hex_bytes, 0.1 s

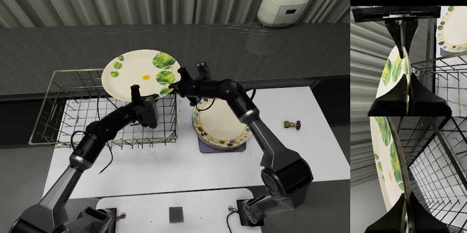R -11 537 408, -76 49 44, 33 86 -39, 3. L -72 529 355, 57 35 74, 15 84 -52, 4. Camera 865, 0 88 47, 100 0 0

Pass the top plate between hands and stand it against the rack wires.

8008008007FE7FC7F7FFA8037FC7FD800800800FFF
